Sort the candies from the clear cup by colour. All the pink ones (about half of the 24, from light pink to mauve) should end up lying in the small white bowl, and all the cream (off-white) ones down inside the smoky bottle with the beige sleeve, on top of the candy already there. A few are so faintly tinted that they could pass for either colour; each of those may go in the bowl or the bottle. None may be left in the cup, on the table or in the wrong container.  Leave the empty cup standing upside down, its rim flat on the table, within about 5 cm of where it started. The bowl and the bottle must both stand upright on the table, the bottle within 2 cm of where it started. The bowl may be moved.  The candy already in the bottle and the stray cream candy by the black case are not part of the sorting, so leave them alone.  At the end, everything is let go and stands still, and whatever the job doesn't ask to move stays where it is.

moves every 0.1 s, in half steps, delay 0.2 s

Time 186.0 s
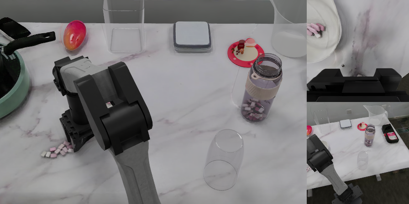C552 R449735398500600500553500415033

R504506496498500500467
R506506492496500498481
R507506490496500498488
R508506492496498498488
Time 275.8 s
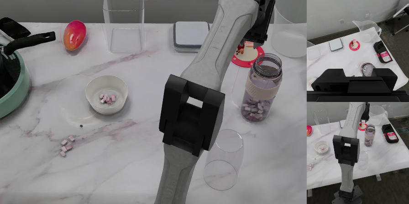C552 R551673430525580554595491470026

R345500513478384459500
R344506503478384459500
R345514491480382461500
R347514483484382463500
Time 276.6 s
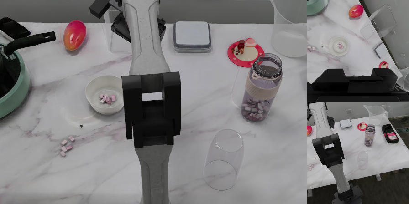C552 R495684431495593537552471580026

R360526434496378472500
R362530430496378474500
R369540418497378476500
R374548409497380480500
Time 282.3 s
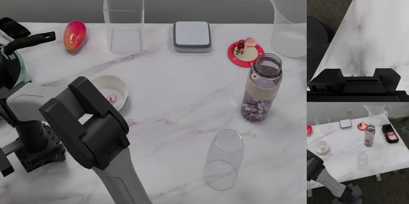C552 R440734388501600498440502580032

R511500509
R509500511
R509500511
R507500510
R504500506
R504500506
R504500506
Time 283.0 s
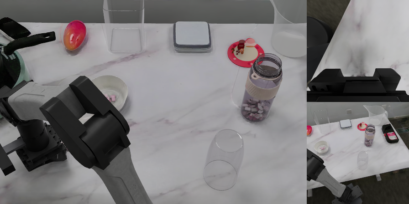C552 R441734388501600498441502581032

R504500504
R504500504
R504500504
R504500504
R504500504
R502500504
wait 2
R498506500
R498514498500498500500
R498512498
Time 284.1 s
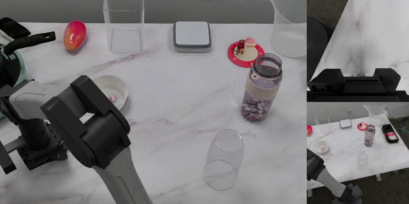C552 R441734389501600498441502581032

R502508494
R502506494498498498468
R502504494498498498468
R500504496498498498483
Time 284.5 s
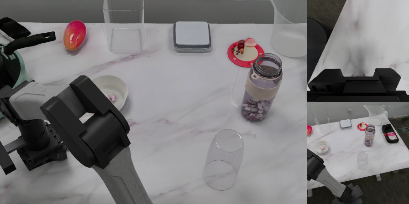C552 R441735389500600499442501581025

R500504496498498498489
R500504496500498498489
R500504496500498498489
R500504496
R500504496
R500504496
R500504498
R502504498
R502504498
R502504498
R502504498
R502504498
R494476504504498506490
R489448509511498513490
R493406524513512517490
R498364538515526521490
R506356572524556531490
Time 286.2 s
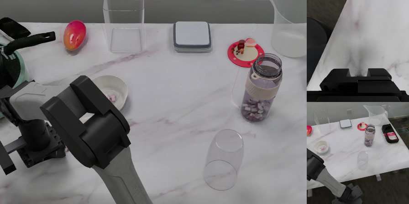C552 R441734389500600499442501581012

R510368604533582542490
R530400606529598544490
R538426600525604543490
R544438594523606545490
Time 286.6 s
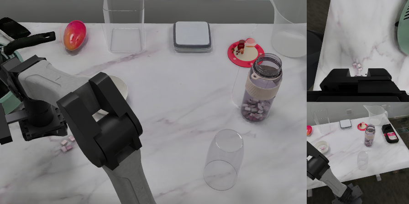C552 R444720399491599508467490594012

R544438596525606549490
R550440595525606551490
R557442589523604553490
R565448582521602553490
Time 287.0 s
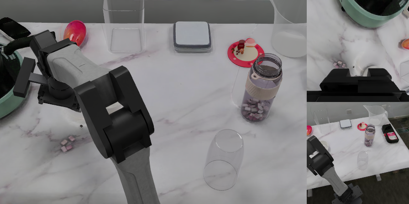C552 R452718416482595527523478595012

R571456576519602555490
R568480568513598555490
R566502562509596558490
R532528532501570544490
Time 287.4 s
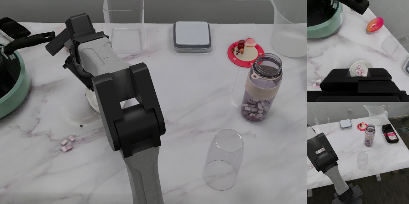C552 R463716433479585549573480566012

R500556502490546531490
R481558485485524519490
R477546481487512511490
R477514491494506508490
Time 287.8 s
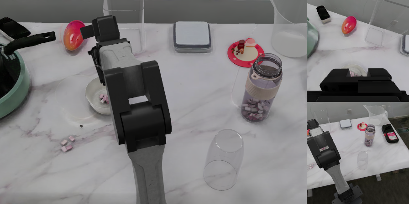C552 R470722440483580557594495535012

R478494499500502506490
R482488501502500506514
R484490503504500504514
R484490503504498504513
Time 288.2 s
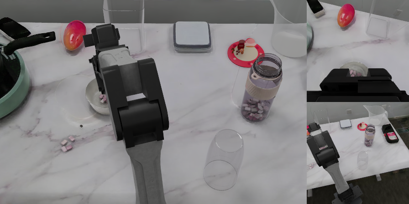C552 R469728438483583553595500530012

R486490499
R488490499
R488488501
R486488501
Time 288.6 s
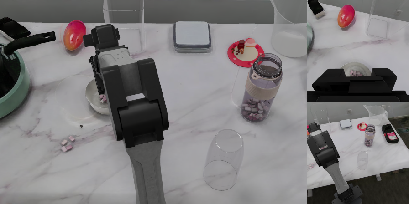C552 R469728438483583554595500530025

R486488501
R486488501
R486488501
R486488501
R488488501
R492488502
R496488502
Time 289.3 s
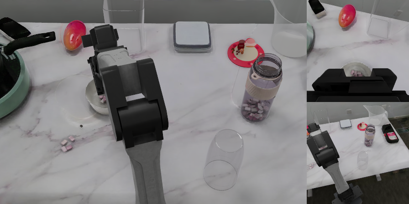C552 R468728438483583553595500531025

R498488504
R498488504
R500488504
R500488504
R498488504
R500488504
R500488504
R500488504
R500488504
R498452508510500503500
R497416514520500507500
R485382491505518516500
R474358464487536525500
R456376443470562534500
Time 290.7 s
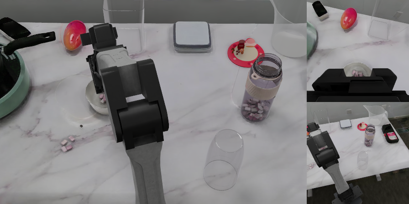C552 R467725437482582554595501530025

R444396437464582540500
R445426425458598537500
R449444423454608531500
R448470431455612521507
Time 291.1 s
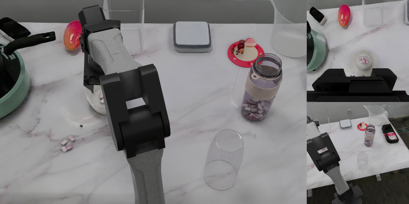C552 R463711423485592537599516500025

R444494441457614511507
R446536465466588502500
R449572487474562498500
R468576500482538495500
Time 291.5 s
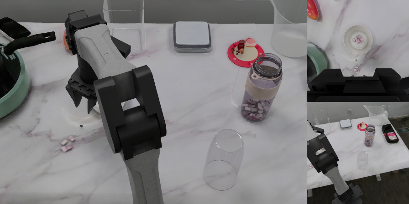C552 R455709408492599514584514448032

R484566497486524493500
R494548494492514492500
R494538494494508494500
R496532494496506494500
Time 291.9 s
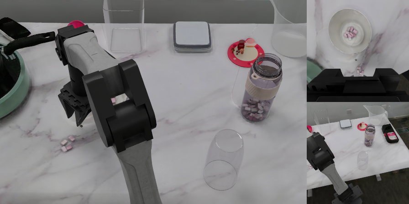C552 R450719407495600506572507431032

R498530494496504494500
R502522496496502494500
R504518496496502494500
R506514498
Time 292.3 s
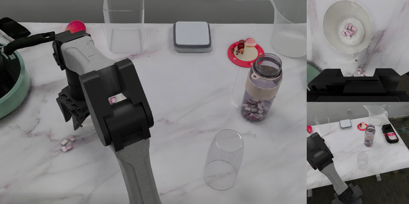C552 R448722406496600505570506429032

R506512498
R506512498
R506512498
R506512498
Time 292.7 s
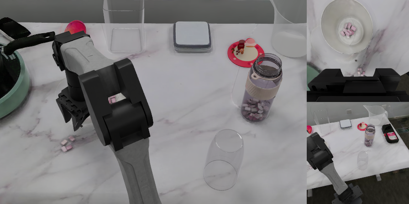C552 R448723406496600504570506428032

R506510498
R504506498
R504504500
hold
hold
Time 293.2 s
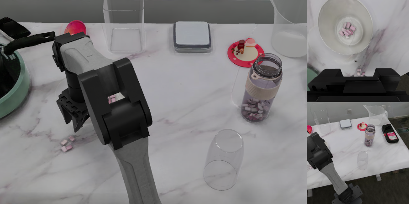C552 R448724406497600503570504428032

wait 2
R500510494500488498500
R497520488500478498500
R493536484496480498500
R489546487496486498500
R491544490496492498500
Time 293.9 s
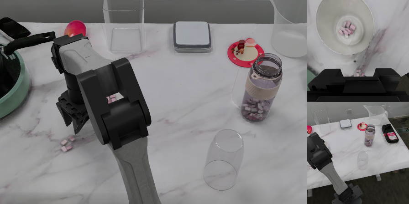C552 R448726405498600502572503431032

R491536490496496498500
R494524496
R494518502
R496510504
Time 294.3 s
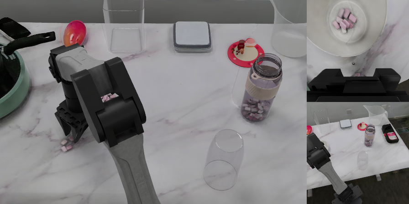C552 R447733403500600499575499434032

R496506502
R498502502
R498502502
R498502502
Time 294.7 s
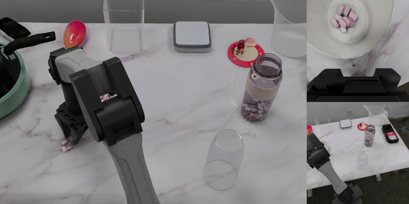C552 R447735403500600499575499434032

R496502502
R496500504
R496500504
R496500504
R496500504
R498500504
R498500504
R498500502
R498500500500500500468
R498500500500500500468
R498500500500500500484
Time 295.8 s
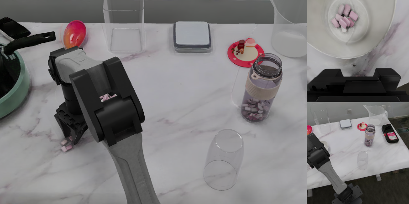C552 R446735403500600499575499434024

R498500502500500500489
R500500502500500500489
R498500502500500500489
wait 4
R494472508508500506490
R491444515517500509490
R497400524521490511490
R504358536525480513490
R524356567545454515490
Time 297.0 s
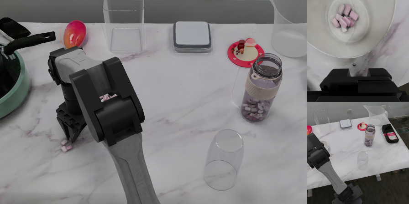C552 R446734403500600499575500434012

R542374594561430518490
R574412600566416506490
R594442597568410492490
R605466582565410476490
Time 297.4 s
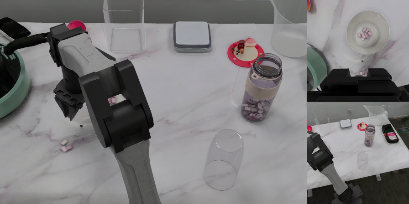C552 R447717413490598519586518453012

R612478569564410464490
R610498564559416454490
R606516560555420449490
R570538526532442460490
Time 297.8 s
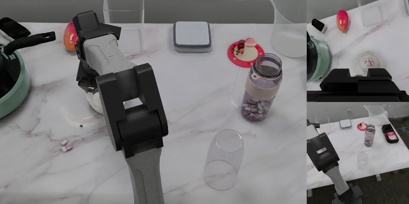C552 R460715430482586548598521499012

R536554496508462473490
R511544485499478486490
R503536488498488494490
R503526488496494496490
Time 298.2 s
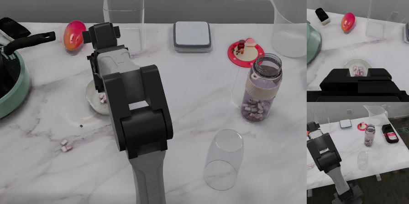C552 R468722434482581556596502527012

R501516490
R500508494500496498514
R500504494500496500514
R500504494500496500513
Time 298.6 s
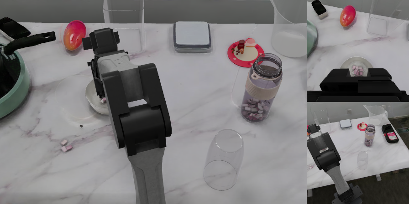C552 R468726433483582555596501529012

R502504494
R502504494
R502504494
R502504494
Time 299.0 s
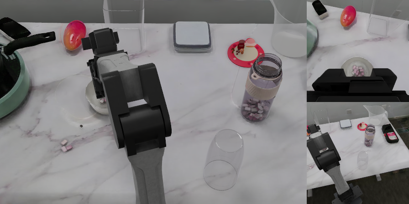C552 R468726433482582555596501529025

R502504494
R502502496
hold
R500496500
